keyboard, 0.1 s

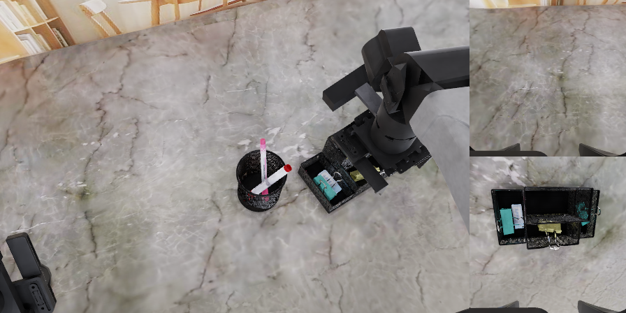R 256 574 244, 17 98 13, 83 -22 51, 72. L -282 544 79, -19 70 68, 96 0 27, 74. Camera 742, 0 90 44, 100 0 0

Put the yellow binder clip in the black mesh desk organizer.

R> z2
